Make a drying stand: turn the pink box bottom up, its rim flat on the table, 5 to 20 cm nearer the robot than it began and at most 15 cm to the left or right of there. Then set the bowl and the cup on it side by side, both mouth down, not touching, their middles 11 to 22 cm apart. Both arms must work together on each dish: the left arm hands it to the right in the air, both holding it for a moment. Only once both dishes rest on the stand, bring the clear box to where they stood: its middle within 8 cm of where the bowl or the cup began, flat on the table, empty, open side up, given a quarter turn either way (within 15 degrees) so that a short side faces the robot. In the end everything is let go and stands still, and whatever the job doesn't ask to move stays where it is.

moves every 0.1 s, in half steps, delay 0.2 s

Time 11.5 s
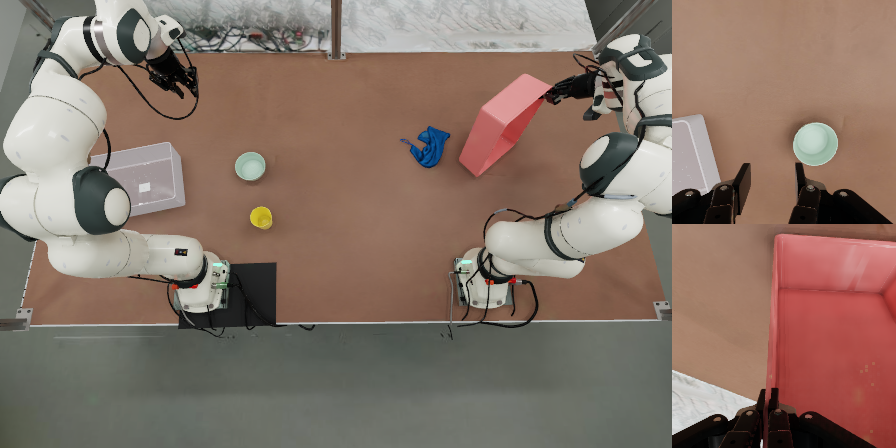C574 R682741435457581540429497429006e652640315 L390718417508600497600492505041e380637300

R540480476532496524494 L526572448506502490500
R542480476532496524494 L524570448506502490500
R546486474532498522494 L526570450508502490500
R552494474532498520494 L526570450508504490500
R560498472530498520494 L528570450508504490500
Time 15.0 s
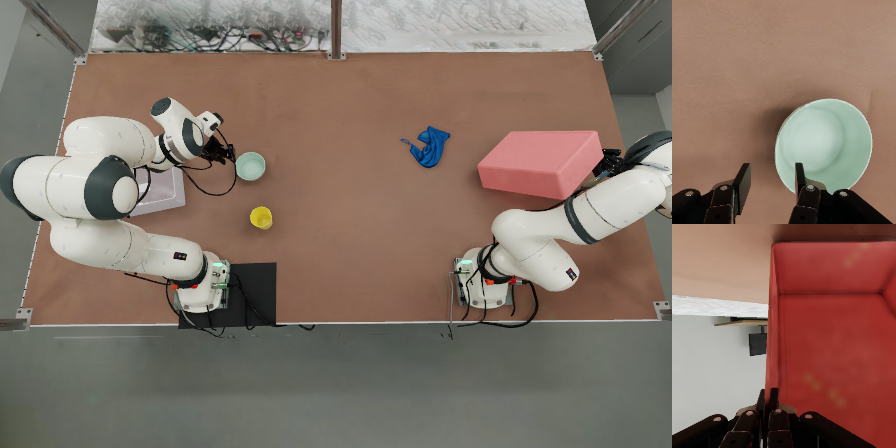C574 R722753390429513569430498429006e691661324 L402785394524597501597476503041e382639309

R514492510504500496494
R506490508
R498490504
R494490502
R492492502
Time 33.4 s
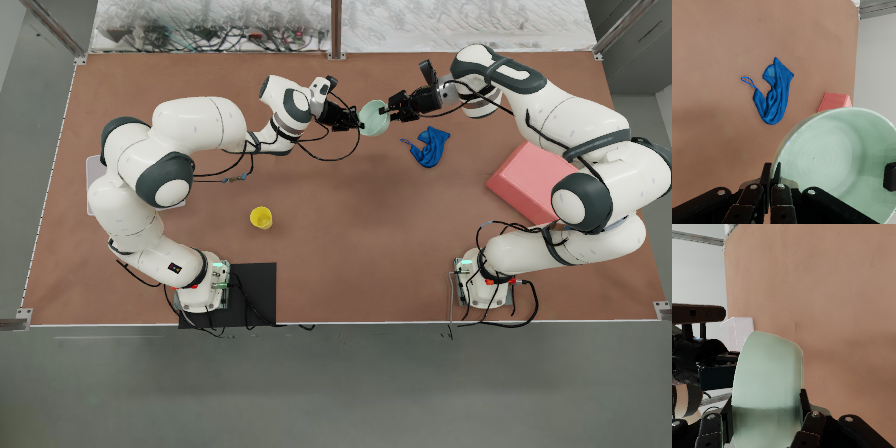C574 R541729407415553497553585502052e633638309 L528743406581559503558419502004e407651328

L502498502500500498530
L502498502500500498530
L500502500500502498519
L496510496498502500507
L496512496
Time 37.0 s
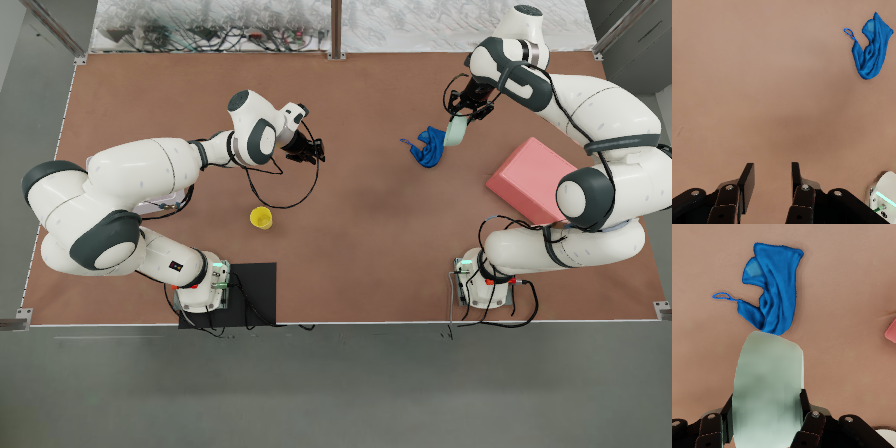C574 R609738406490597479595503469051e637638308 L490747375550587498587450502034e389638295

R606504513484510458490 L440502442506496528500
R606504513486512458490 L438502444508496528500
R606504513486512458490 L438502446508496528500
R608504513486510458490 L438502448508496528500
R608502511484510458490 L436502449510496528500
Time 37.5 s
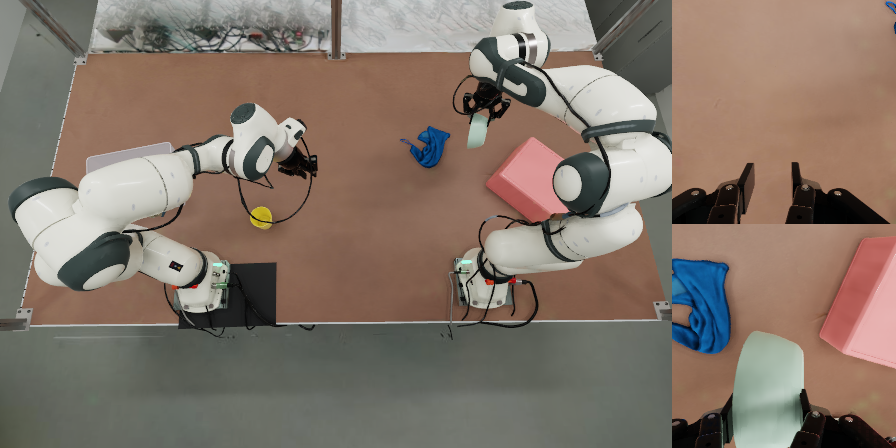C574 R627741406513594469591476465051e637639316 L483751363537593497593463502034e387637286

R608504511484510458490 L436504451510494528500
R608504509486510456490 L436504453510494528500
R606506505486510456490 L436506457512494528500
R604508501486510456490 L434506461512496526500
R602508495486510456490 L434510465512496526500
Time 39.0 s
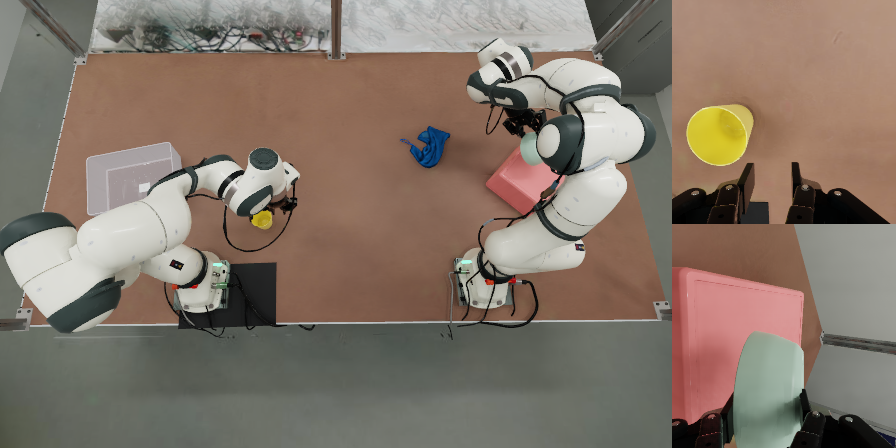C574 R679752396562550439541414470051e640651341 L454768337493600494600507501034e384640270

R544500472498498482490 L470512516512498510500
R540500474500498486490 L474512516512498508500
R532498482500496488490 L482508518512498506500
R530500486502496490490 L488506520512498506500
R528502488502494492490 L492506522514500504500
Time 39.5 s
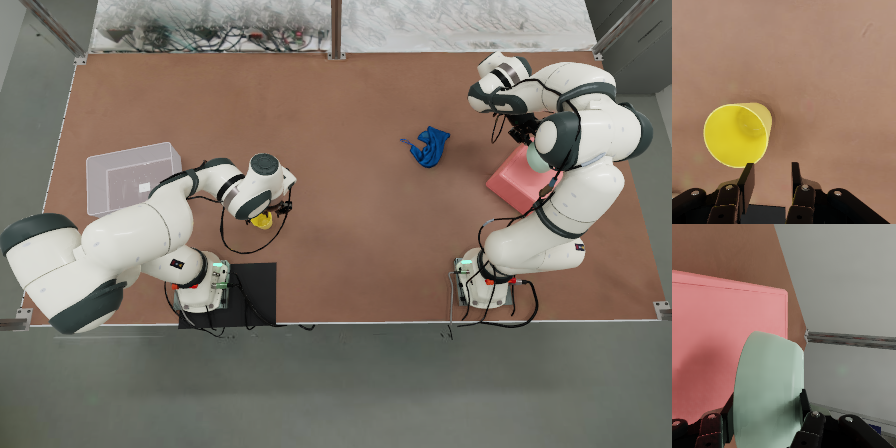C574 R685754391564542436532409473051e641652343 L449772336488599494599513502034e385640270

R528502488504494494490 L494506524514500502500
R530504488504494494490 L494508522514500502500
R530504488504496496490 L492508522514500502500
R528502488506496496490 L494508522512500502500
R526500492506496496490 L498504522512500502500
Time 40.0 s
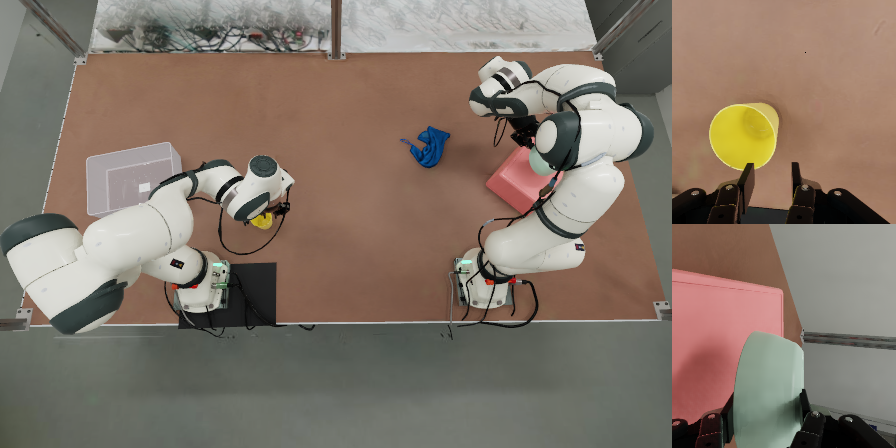C574 R688755388565540435531408474051e641652343 L446774336486599494599514502034e385640270

R522498496506494496490 L502500524512500500500
R518496498506494496490 L504498524512500500500
R518494498506494496490 L504498524512500500500
R516494498506494496490 L504498522512500500500
R516494498506494496490 L504498518510500502500
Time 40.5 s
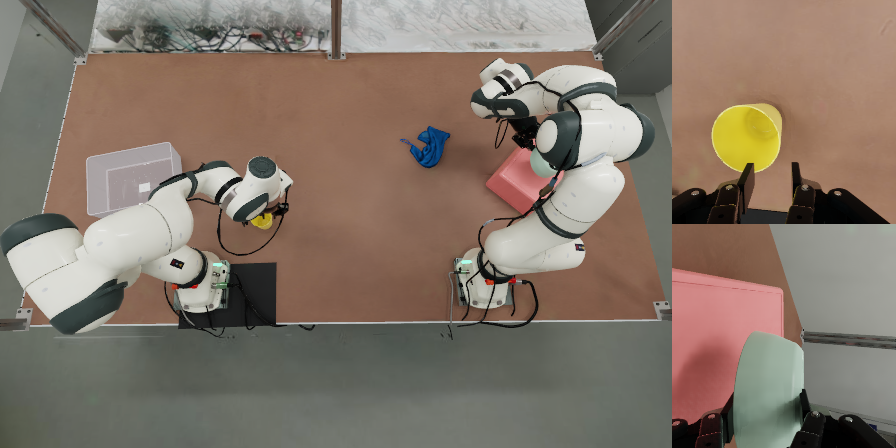C574 R689756387565540435530408474051e642652343 L445775336486599495599514502034e385640270

R514494496504496498490 L502498510508500502500
R510492496 L502500504
R506492496
R502496498
hold
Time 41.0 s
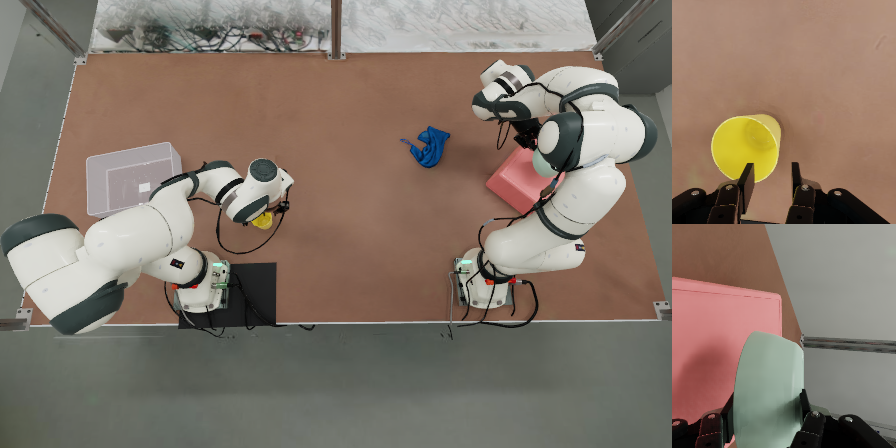C574 R691756387567540437529408473051e642652342 L446775338485599500599515503034e385640269

hold
hold
R498502504
R498502504
R498502504
R498502504
R498502504
R498502504
R498502504
R500502504
R500502504
R500502504
R500502504
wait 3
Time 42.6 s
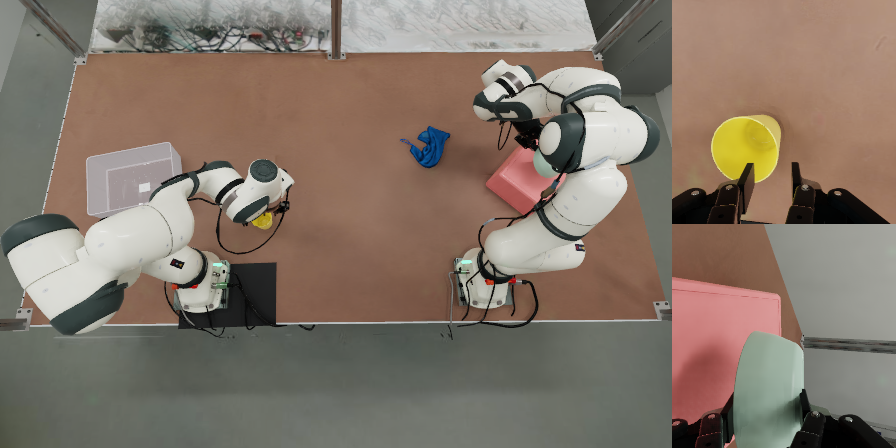C574 R691756387567540438530409473051e642651341 L446775338485599500599515503034e385640269

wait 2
R500496498
R500496498
R498518500504500504490 L498516502
R496538504506500506490 L494532502
R494558504508500508490 L492550502
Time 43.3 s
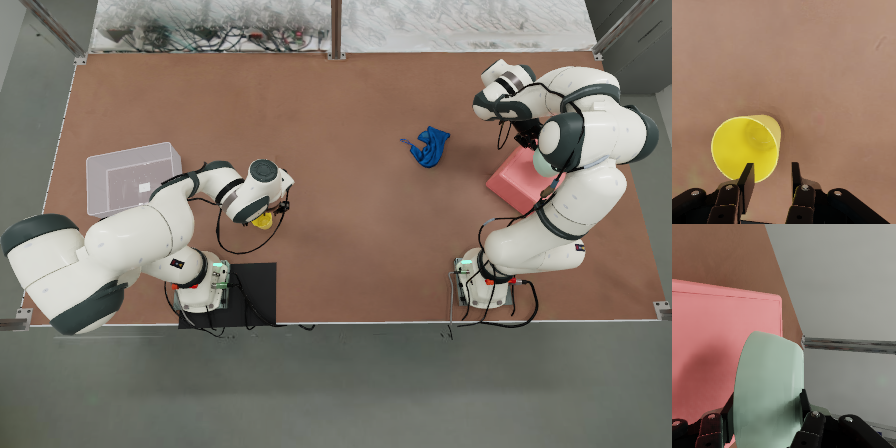C574 R691756387567540438530409473051e642651341 L446775339485599500599515503034e386640270

R494572500506500506490 L492566500
R496572494504502504490 L496570498
R498566490504504502490 L500570496492498498500
R500550490504504502490 L504562494492498498500
R502534490506504502490 L504556492492498498500
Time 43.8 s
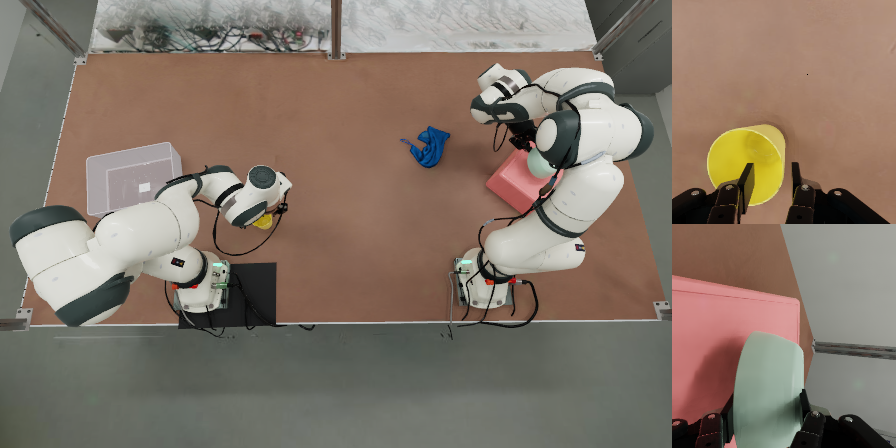C574 R690764389567543440533410472051e642653344 L443783340485599503599515503034e389639274

R502520492506504500490 L506544492494498498500
R502512494508504500490 L506534492
R502512494508504502518 L506522494
R500512494508504502518 L506514496
R500512494510504504533 L504510496498500500466
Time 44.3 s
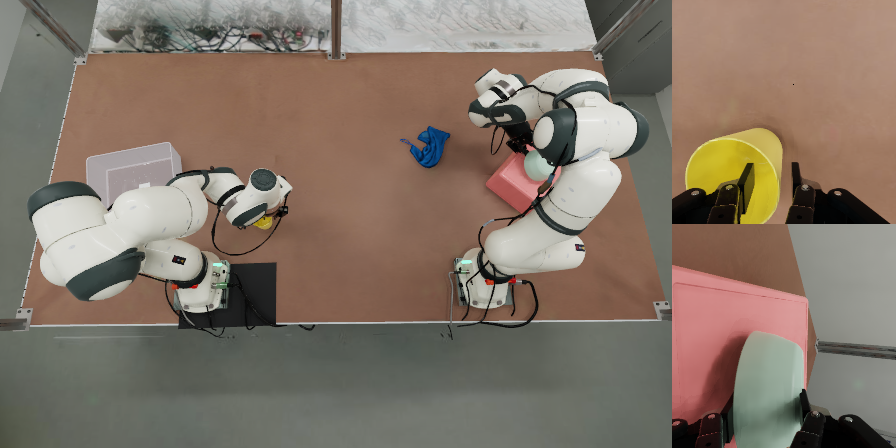C574 R690768389567543439533410473051e642655346 L443790340486599501599514503034e393638284

R500512492510504506528 L504508496498500500466
R498506488508504506519 L506508496498500500466
R496498488506504506506 L506506496498498500481
R488496494504502506500 L506504498498498500495
R480496502504502506500 L506502498498498498495
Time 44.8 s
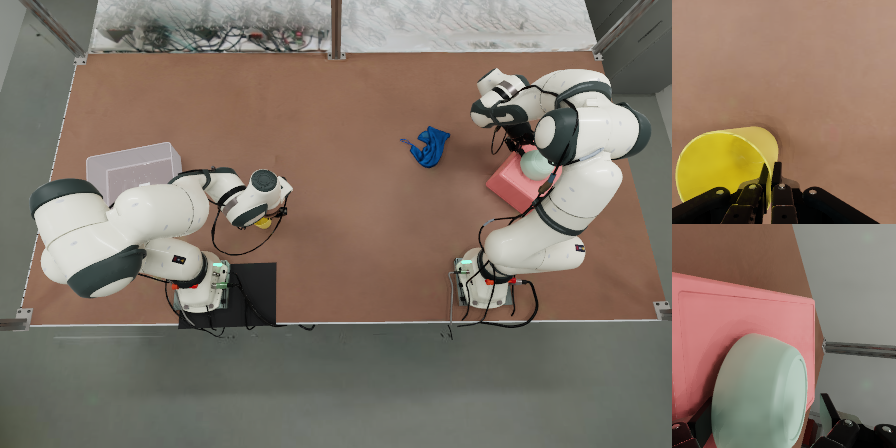C574 R691770389566546440534411469086e643655346 L443791339485599501599515502006e393638285

R468492514 L506478498498500498495
R458488524 L506452500
R452476532 L518426506498500490495
R448466536 L526400514498502482495
R452462532 L530392518502504478495
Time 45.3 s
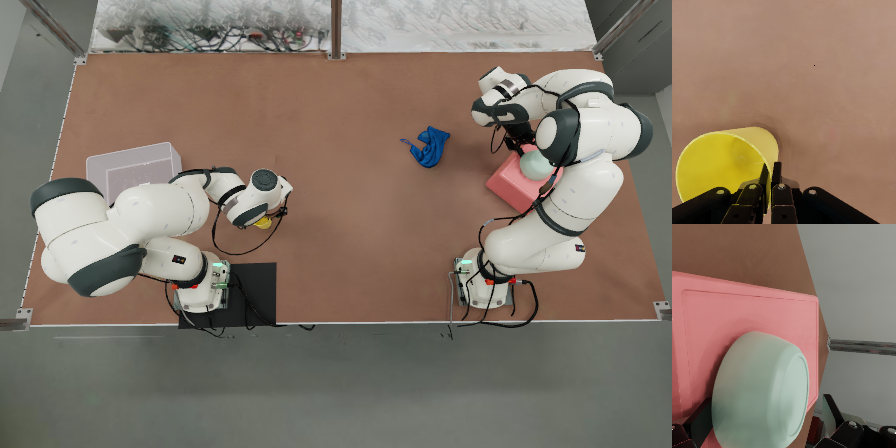C574 R689770390564549441535413467088e643654345 L443790339486599500599514504006e393638284

R446452536498500506500 L540396524504504472495
R438446540500500512500 L552404526504504466495
R428442539504498526500 L562418530500506462495
R420438537508494538500 L570428533498506460495
R414438527510492548500 L576436537498506458495
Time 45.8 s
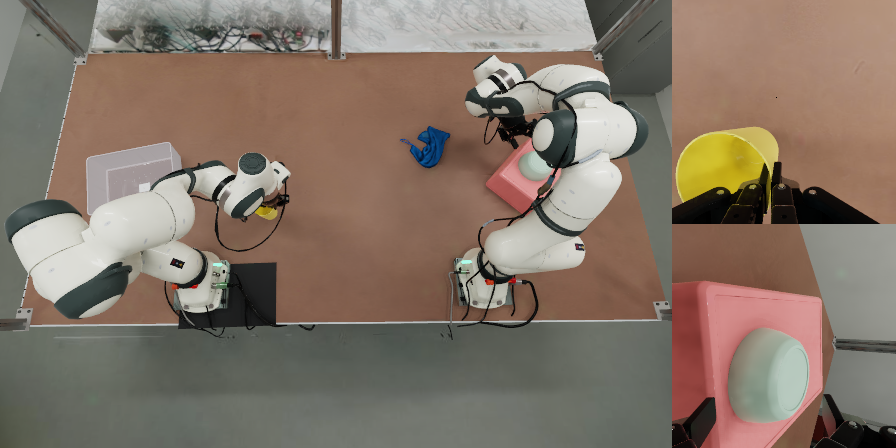C574 R681765397563553443538415463088e641654344 L450777346500600501600500505006e387639276

R412444521514490552500 L582440539500506458495
R410454513516490554500 L584444539500506458495
R410464505516490554500 L588448537498506458495
R408474497516488552500 L592450539496506458495
R406478493516488552500 L592454541496506458495
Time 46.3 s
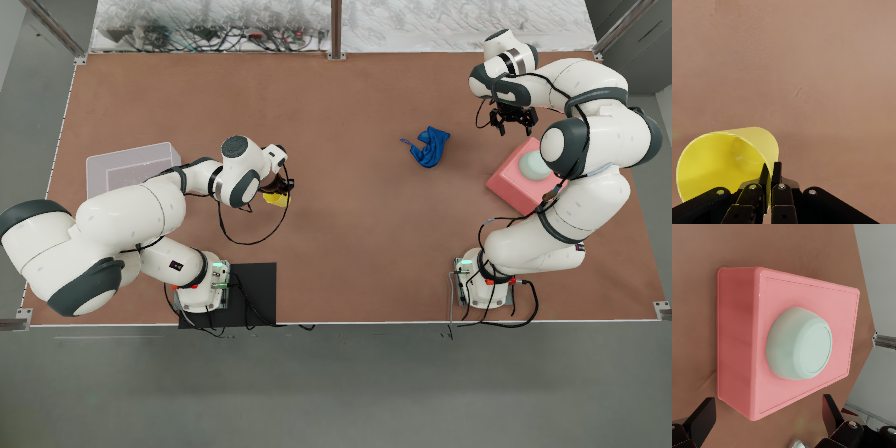C574 R665757404546573450560433457088e640648336 L461767356522597503597478505006e383638277

R406478491516488552500 L594454545496506456495
R406476489518486552500 L594454545498506456495
R406474491518486552500 L594454547498506458495
R406474489520486552500 L596452547500506458495
R406474489520486552500 L596450549500506458495
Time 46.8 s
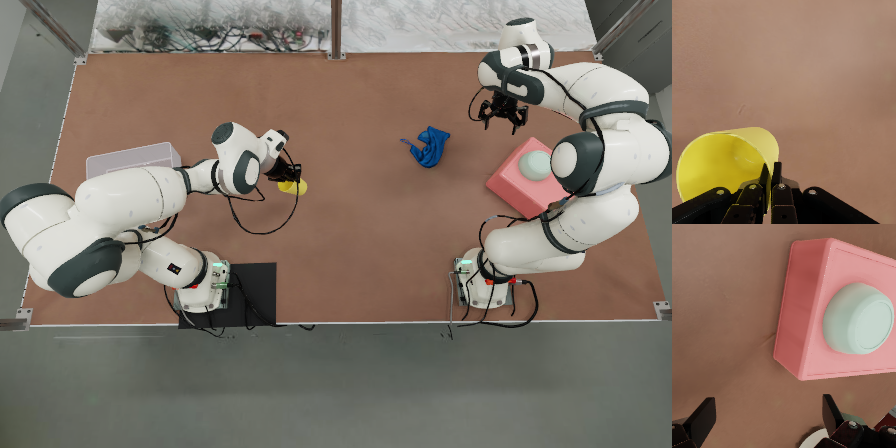C574 R650754405523588460578458453088e641643325 L472760364543590503590457504006e383637284

R406476491520486550500 L596450549502506458495
R406476491520486550500 L596448551502504458495
R406476491520486550500 L598446551502504456495
R406474491520486550500 L598444549500506456495
R406474491522488550500 L600442549500506456495
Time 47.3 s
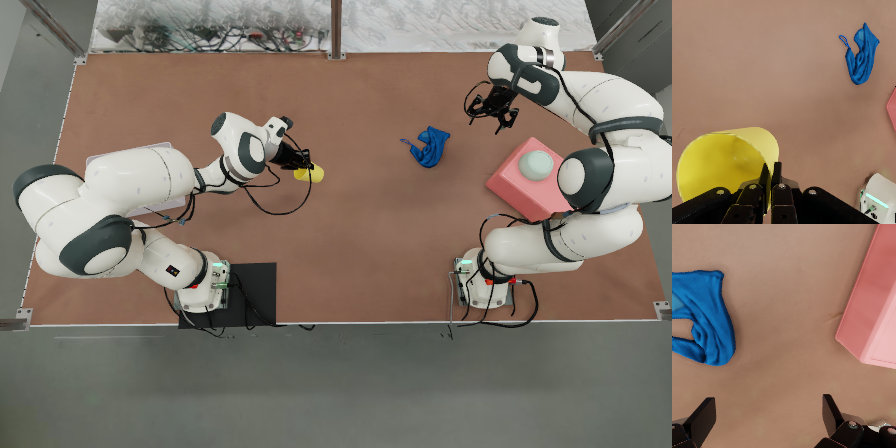C574 R631750406491596473588495453088e640639314 L486753374563577504577436504006e387637294

R408474493522488550500 L600440551502506454495
R408474491522488550500 L600438551502506454495
R408472491522488550500 L600436551504506454495
R406472493524488550500 L598434555504506454495
R406472493524486550500 L598432557504504452495
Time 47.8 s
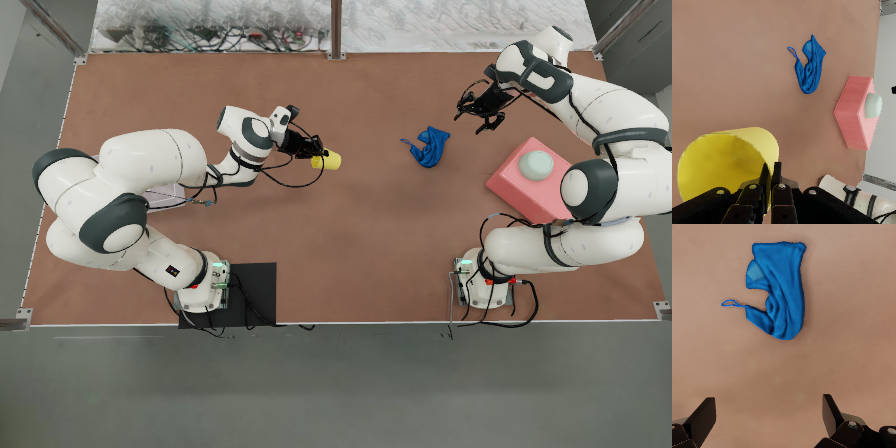C574 R613747407461591484586529458088e640638308 L499746383579561503561421504006e392639304

R404472493524486550500 L596430561506504452495
R402470493524488548500 L594430563506502452495
R400470495524488548500 L591428565506502452495
R400470495526488550500 L588430563508502454495
R400470495526488550500 L584430561508502456495
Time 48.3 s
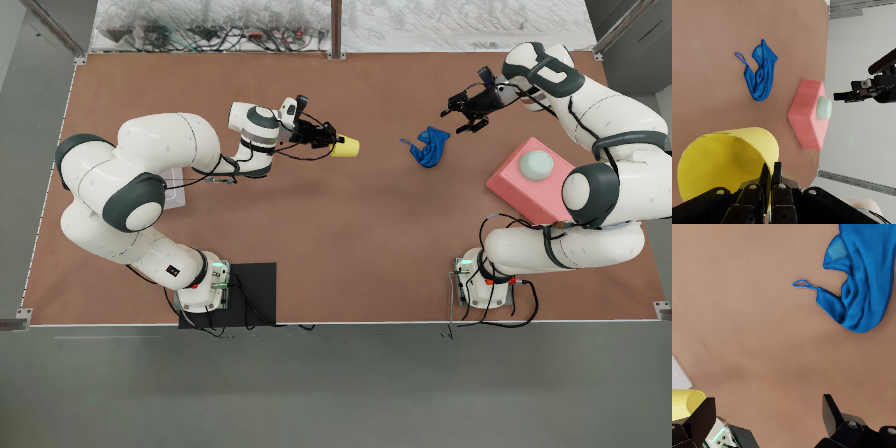C574 R597743407435575492573560466088e640637306 L513739392591542502542409504006e397642314

R400470495526488550500 L576434555508500458495
R400470495524488552500 L570434551508500462495
R398470497522486552500 L562438544508500464495
R398472499522486554500 L556438540510500468495
R396476501524486554500 L550440536510498474495
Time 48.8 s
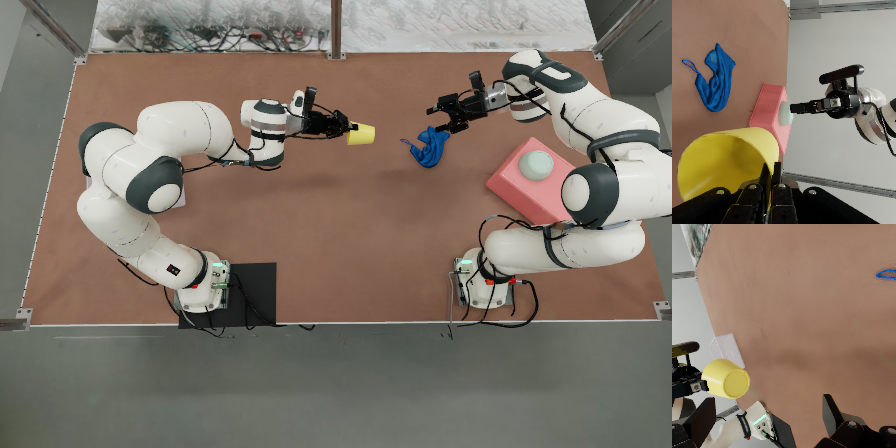C574 R580739407415553500552583478088e639638308 L524734400597524502524403505006e402647323

R396478503524486556500 L546442532510498478495
R394480503524486556500 L540444526508498482495
R394482503524488556500 L536446520508500484495
R392484505522488548500 L532450512508500486495
R394484507520490538500 L528454508506500486495
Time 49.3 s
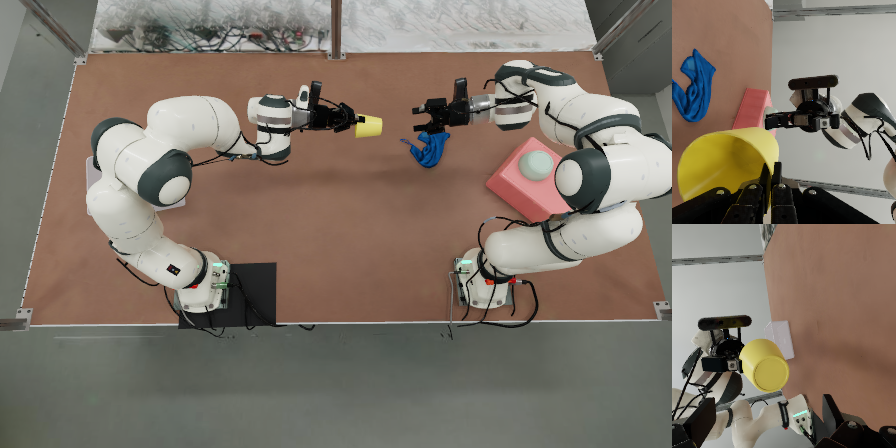C574 R564735406403524500523597490088e639640317 L529731405598517502517402504006e405650328

R416484509516492526500 L524458504506500486495
R422480509512492518500 L524458502506500488495
R430478507510494514500 L522458502506500488495
R434476505508496512500 L522458502506500488495
R438480506508496510500 L520464500506500488495
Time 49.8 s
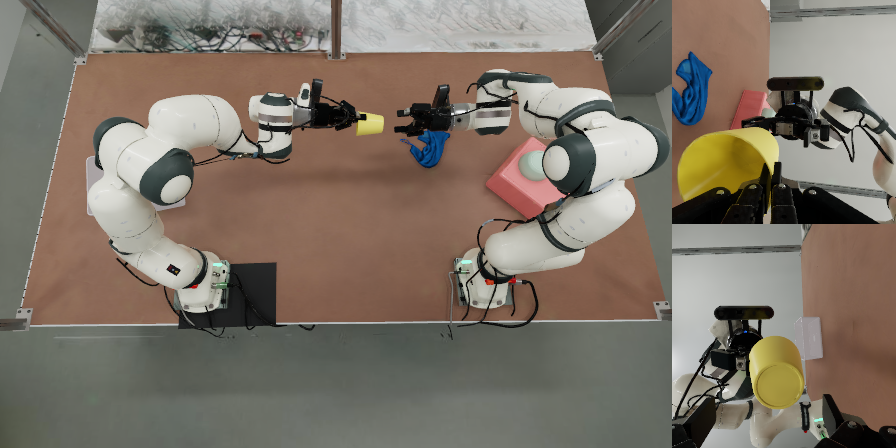C574 R551737406400508499508600497088e637643327 L529730406599517503517401503006e405650328

R450486506508496506500 L514478498504500492495
R454490508508498506500 L508490498
R456492510508498506500
R456492510508498506500
R454494508508498506500 L498502502
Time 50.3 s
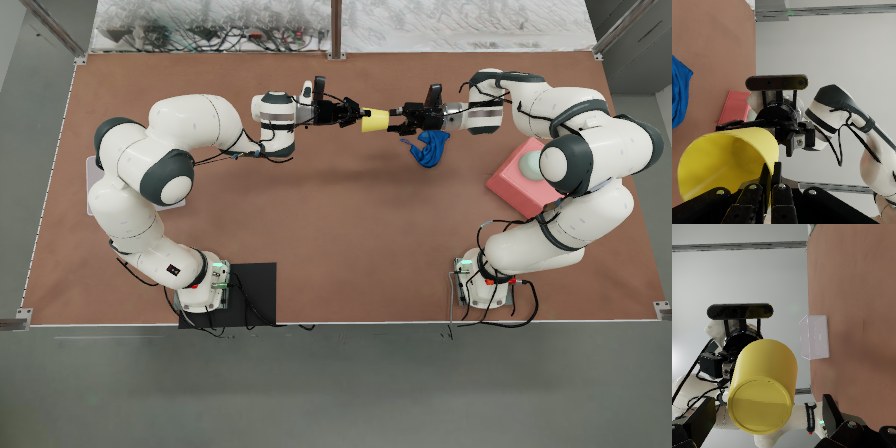C574 R544735406400506498506600497088e635644328 L533725406599511503511401501006e406650328

R454492508508498506500 L498502502
R456492508508498506500 L498502502
R462492508508498506500
R468492510508498506500
R472492510508498506500
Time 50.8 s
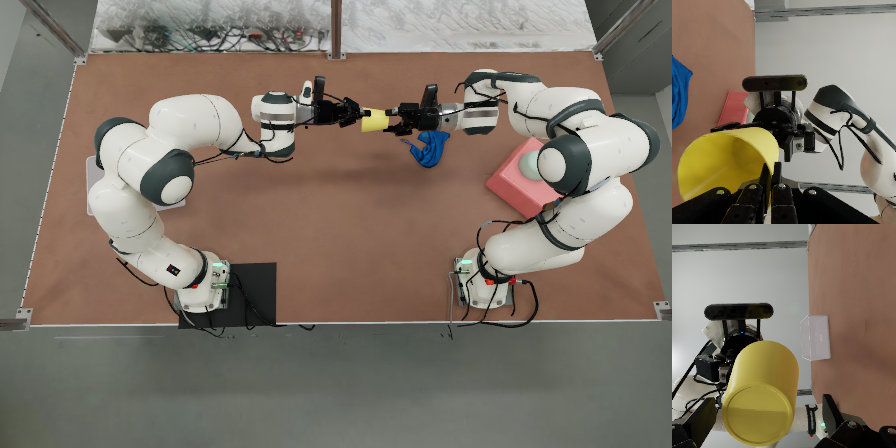C574 R541735405400505498506600497088e634644328 L532725407599511503511401501005e406650328

R474492510508498504500
R474490508508498504500
R474490508508498506500
R476492506506498504500
R484496504
R492500504
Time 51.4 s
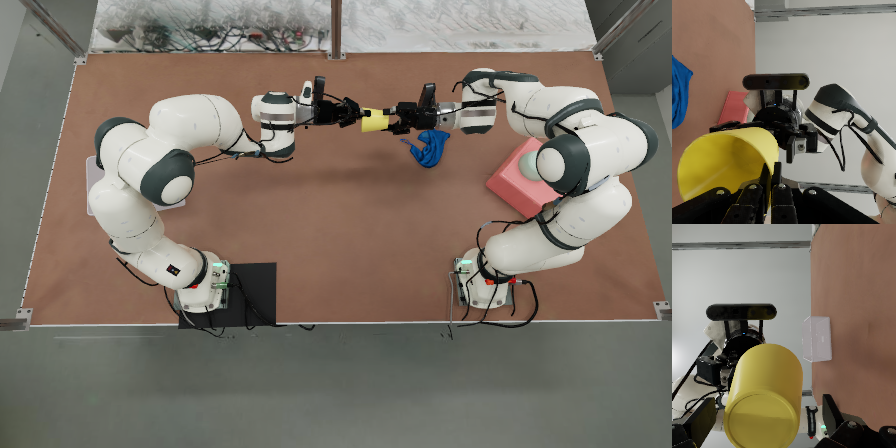C574 R538734406400505498505600499088e634645329 L532725407599511503511401501005e406650328

hold
hold
R504498498
R504496498
R504496498
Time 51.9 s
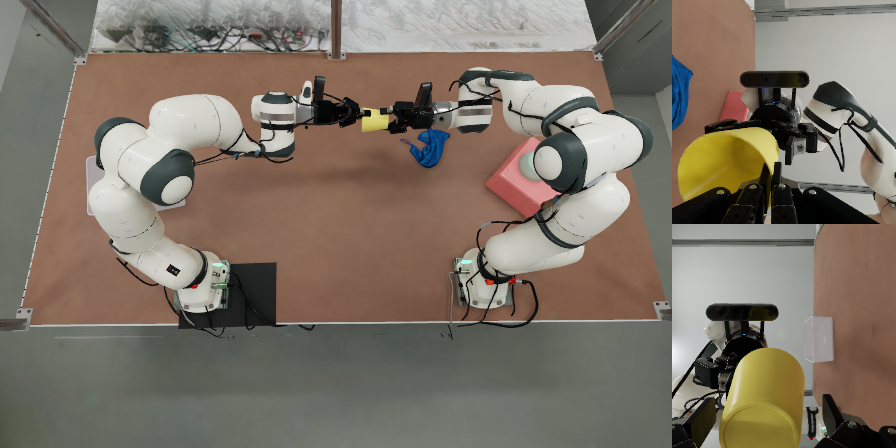C574 R536734407400504497504600500088e633645331 L532725407599511503511401501005e406650328

R504496498
R504496498
R504496498
R504496498
R504496498
R504496498
R504496498
R502496496
R502496496
R502496496
R502498496
R502498496
R502500496
R502502496
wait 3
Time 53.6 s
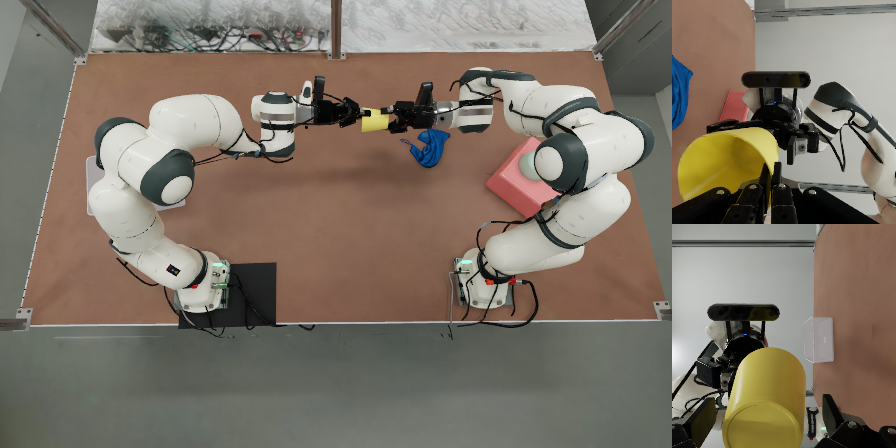C574 R537734407400504497504600501088e633645330 L532725407599511503511401501005e406650328

hold
hold
R500498500500500500460
R500498500500500500460
R500498500500500500460
R500500500500500500460
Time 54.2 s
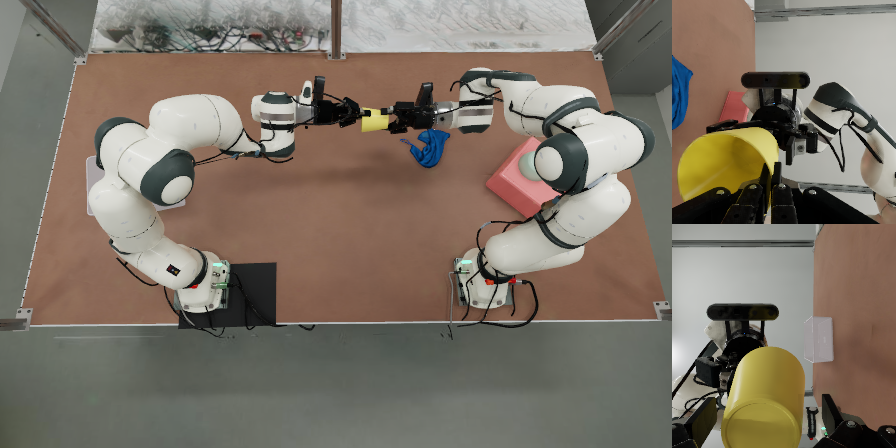C574 R537734407400504497504600501079e633645330 L532725407599511503511401501005e406650328

R498502498498498500460
R498502498498498500460
R498502498498498500460
hold
hold
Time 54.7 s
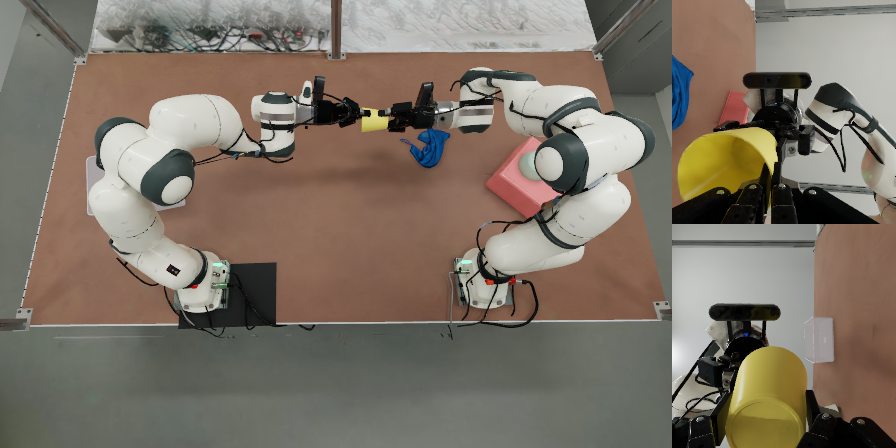C574 R537734407400504497504600500063e633645330 L532725407599511503511401501006e406650328

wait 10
L498498500500500500529
L498498500500500500529
L498498500500500500529
R498502506 L498502500500500500518
R500500508 L496504498500500500506
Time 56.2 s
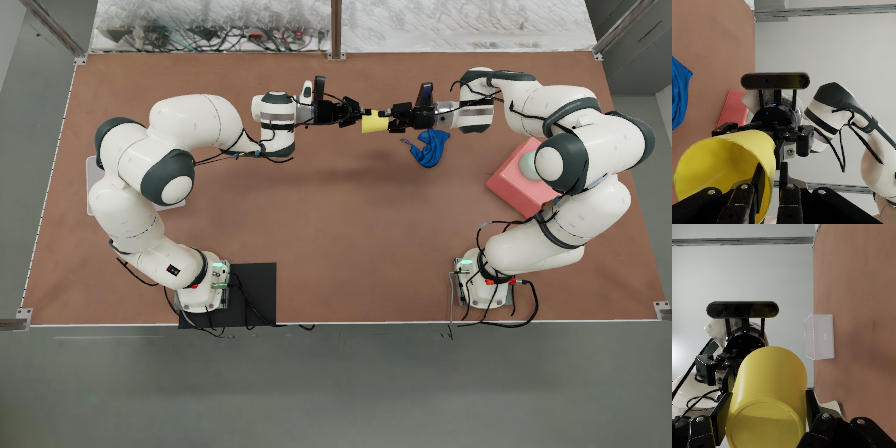C574 R537734406400504496504600499063e633645330 L533725407599511503511401501022e406650328

R502500510 L496504498
R502500510 L496504498
R502500508 L496504498
R502500506 L496504498
R502502506 L496504498
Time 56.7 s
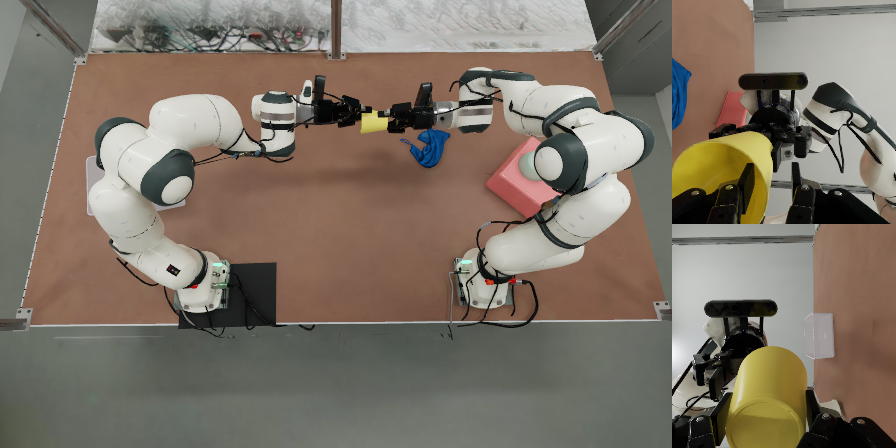C574 R537734406400504496504600499063e633645330 L533724407599511503511401501034e406650328

R502502504 L496504498
R502502504 L498502498
L476498500
L454494500
R516500498500504498490 L430492499502498500510
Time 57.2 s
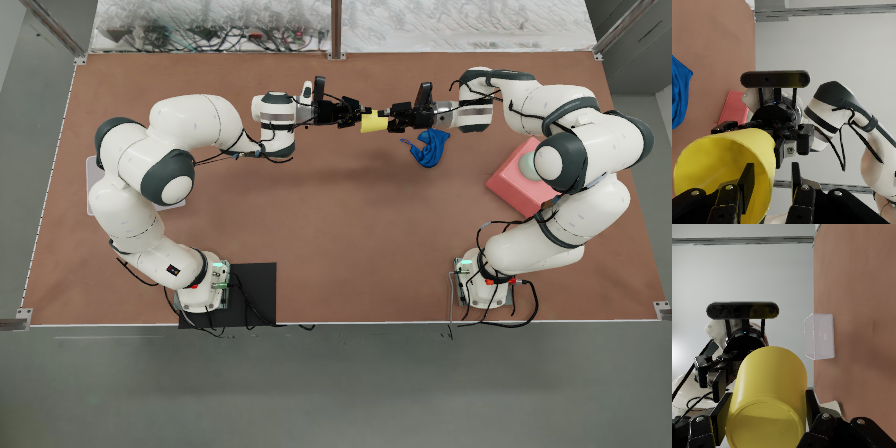C574 R537734406400504496504600499063e633645331 L532725406599511503511401501034e406650328

R530500496500504494490 L412486495502500502510
R552500490496506488490 L402484489504502502510
R570500481494508482490 L396486483504504504500
R584496471492508478490 L394492481508508510500
R590488463490508476490 L394498479512512514500
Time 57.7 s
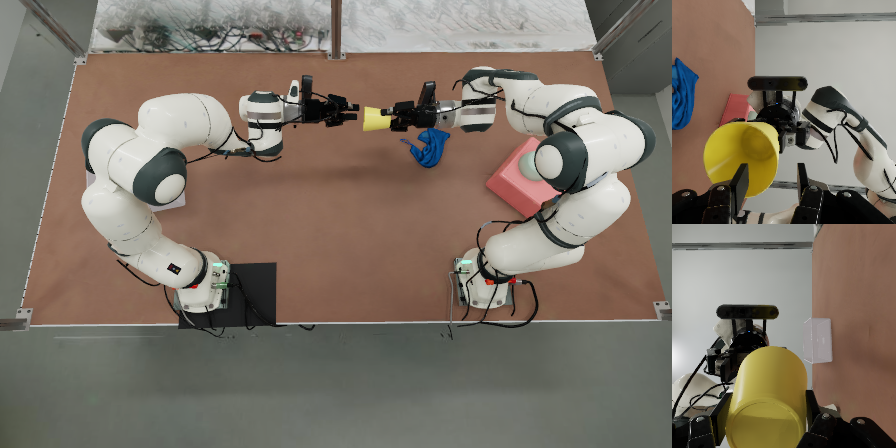C574 R540735408400505498505600500063e634645330 L521725408599510504510400502044e401648326

R590484459488508476490 L396500481514516518500
R588484457488508476490 L398502483514516518500
R586486457488508476490 L400504483512516518500
R586490457488510474490 L400506485510516518500
R586492459488510476490 L402508485510516518500
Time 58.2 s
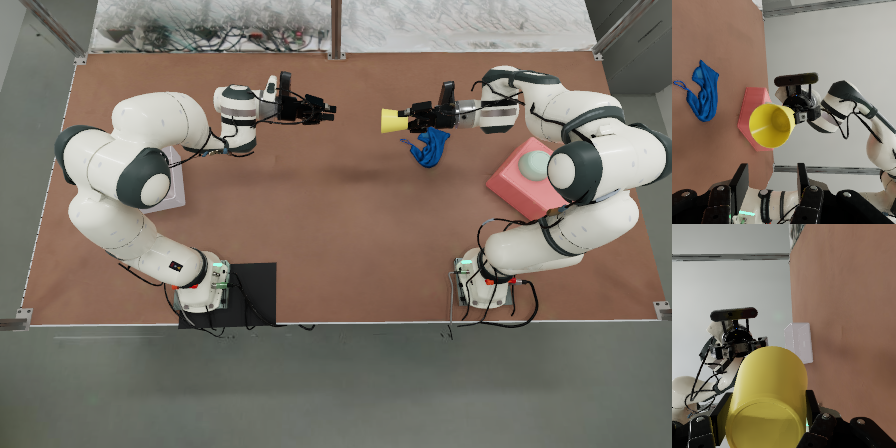C574 R556735407401516502516599496063e637641321 L503726407599517498517402493044e395644322

R586492459488510476490 L402508487512516520500
R586492459488510476490 L402508487512516520500
R586492459488510476490 L402506487512516520500
R586490461488510476490 L400506487512516518500
R586490461488512478490 L400506489512516518500
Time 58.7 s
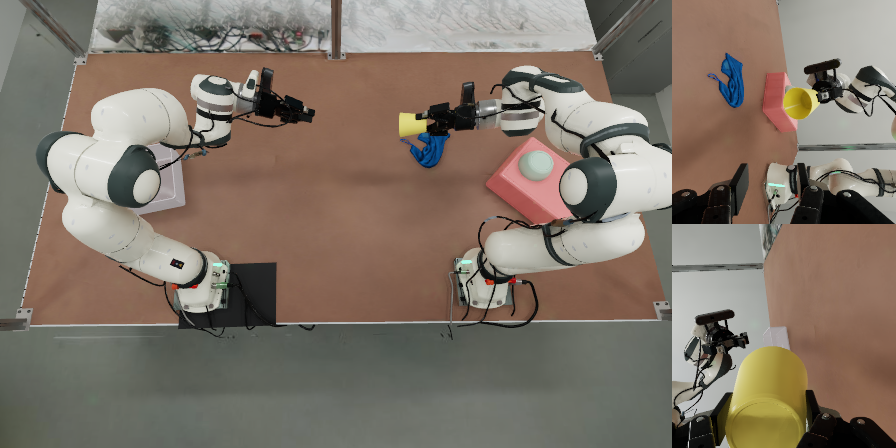C574 R571735404404529505528595490063e639638309 L485729407596528489526405484044e390643320

R584490463488512478490 L400506489514516518500
R584492461488512478490 L400508491516516520500
R584494463488512476490 L402508491516516520500
R584494463488512476490 L402506493518518518500
R582492463488512478490 L402506495518518518500
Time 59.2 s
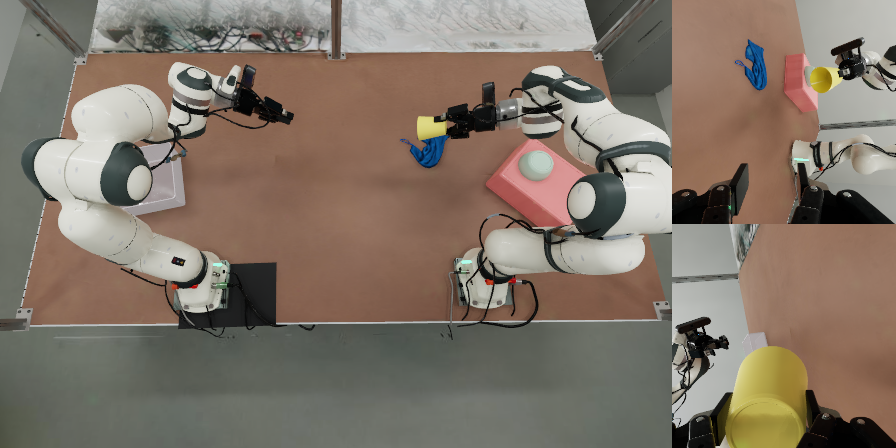C574 R587735401409541508539591484063e641637299 L467732406591538483533409476044e386642318

R582492465490512478490 L400506499518518518500
R582494465490514478490 L402506501518518518500
R582494465490514478490 L402506503518518520500
R582494465490514478490 L402506503518518520500
R580494465490514478490 L400504503518518520500
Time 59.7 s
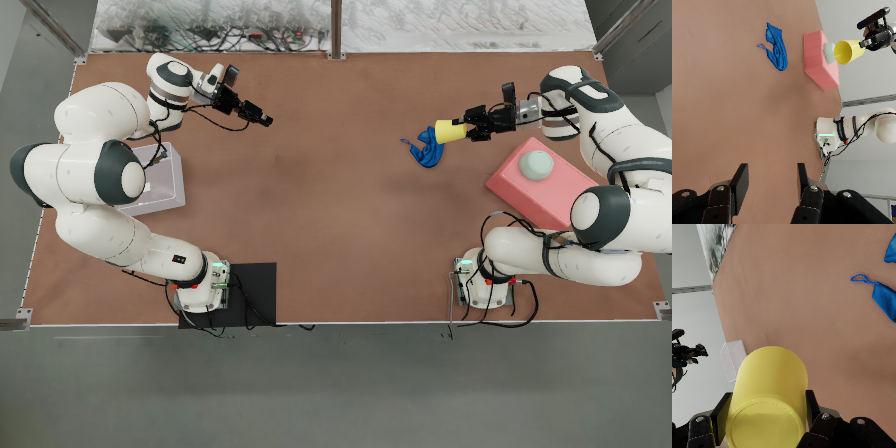C574 R602735398415552510549584477063e641636291 L449735404585548477539415465044e382641317

R580494465490514478490 L400504505518518518500
R580494465490512478490 L398504505518518518500
R580492465490512478490 L398504505518518520500
R578490467490512478490 L398504505516518520500
R578488469490514480490 L400504505516518520500
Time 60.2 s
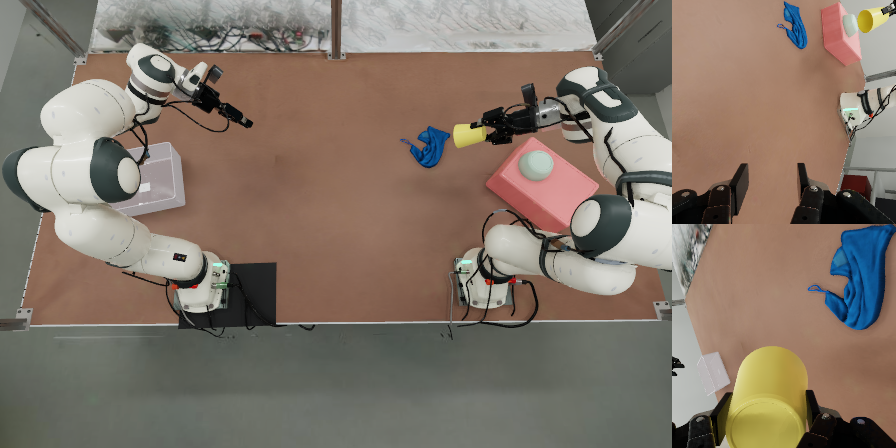C574 R618736395423563511558576471063e640637286 L432738404577559474543423454044e380641316

R578486471490514480490 L400504505518518520500
R578486473490512480490 L398504507518518520500
R578486473490512480490 L396504505518518520500
R578486473490512480490 L396502505516518520500
R578484473490512480490 L396502505516518520500
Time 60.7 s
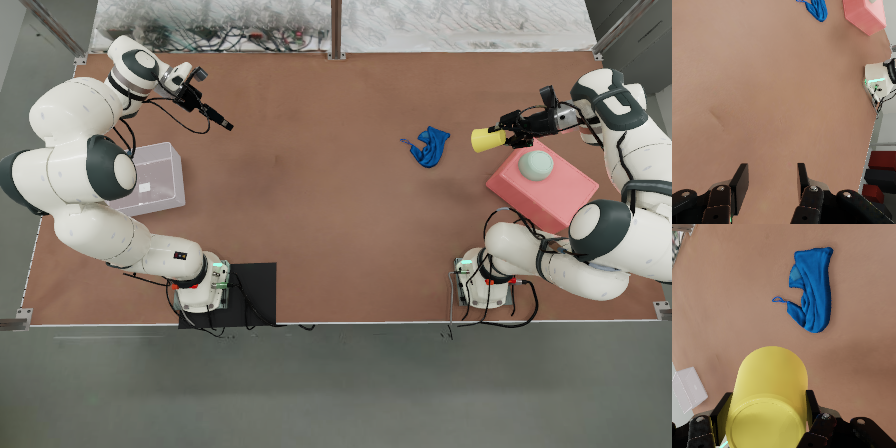C574 R633736391433573512566566464063e638637282 L414741403567568472546431443044e378641316

R578484471490512480490 L396502507516520520500
R578484471490512480490 L396502507518520520500
R576484471488512480490 L396502507518520520500
R576484471488512480490 L394502507518518520500
R576482471488512482490 L394502509518518520500
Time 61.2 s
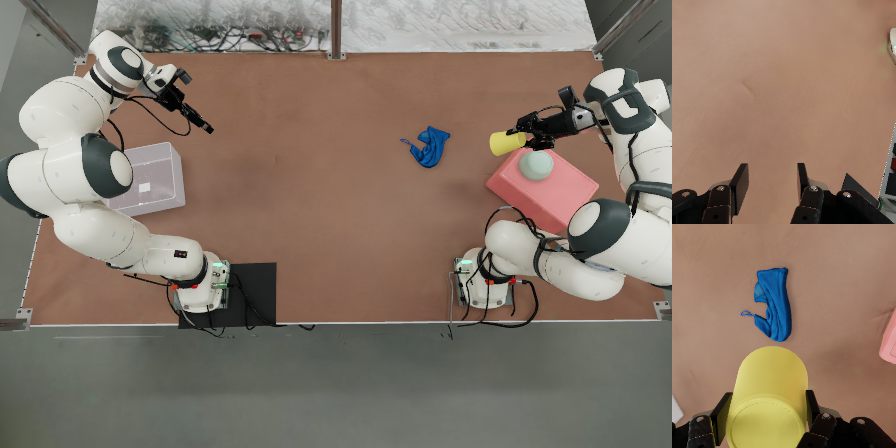C574 R649736389443581512571556458063e637637281 L397743403557577471546441434044e376641316

R576482471490512482490 L394502511518518520500
R576484471490512482490 L392504513520518522500
R576486471490512482490 L392504515520518522500
R576488473488512480490 L392506517520518522500
R578488475488512480490 L392504517520518522500
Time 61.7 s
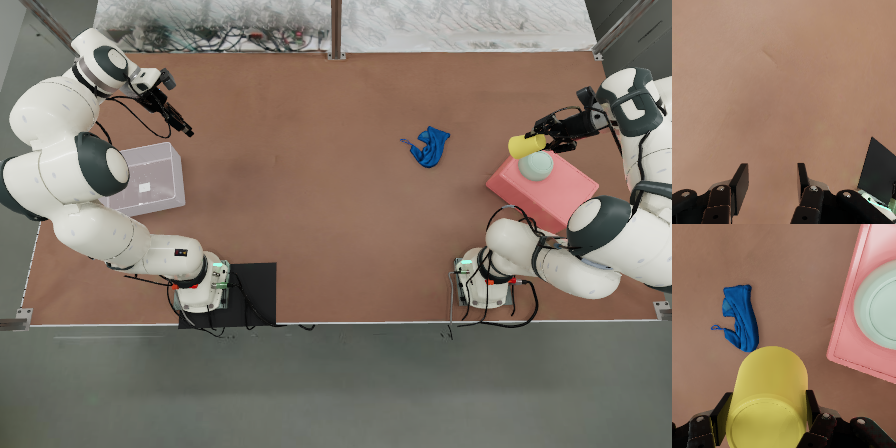C574 R664736385454588511575545452063e637638281 L379746402547583471543450425044e374641315

R580490477488512480490 L392504517520518524500
R582492479490512480490 L392504517520518524500
R584498479490514480490 L392502515520518522500
R584504481490514480490 L392502515520518522500
R586510481490514480490 L390502513520518522500
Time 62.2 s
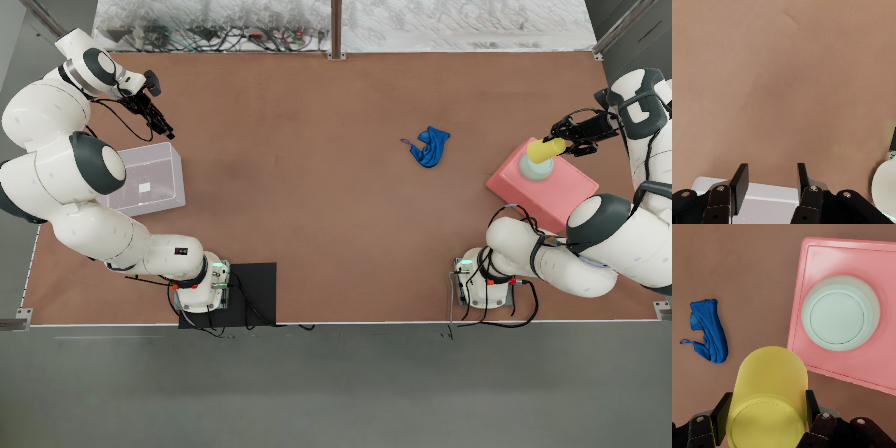C574 R679735381465593508578534447063e636637282 L361749402535590474540461417044e373641315

R584512481488514480490 L390504513520520522500
R584516479488514478490 L392508511520520522500
R584518477490514478490 L394510509520520522500
R580522475490512478490 L396514509520520524500
R578524471490512478490 L396516509520520524500
